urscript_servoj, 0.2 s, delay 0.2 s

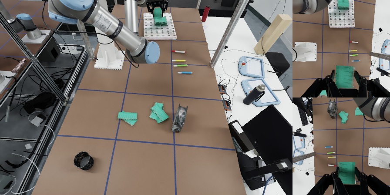R joints 47 -23 119 -145 117 145, 431 -88 490, 12 5 -99, -99 1 -12, 60. L joints -43 -165 -109 -40 -114 -154, 431 0 493, 13 -6 -99, 99 1 13, 72. Camera 419 -1140 1004, -3 57 -82, 100 7 1
servoj([0.8247, -0.4067, 2.0804, -2.5315, 2.0404, 2.5278]) # right
rq_move(82) # right
servoj([-0.7488, -2.8859, -1.9021, -0.7063, -1.9971, -2.6804]) # left
rq_move(44) # left

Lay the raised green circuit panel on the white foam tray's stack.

rq_move(179) # right
servoj([-0.7475, -2.8836, -1.8953, -0.7146, -2.0005, -2.6886]) # left
rq_move(161) # left
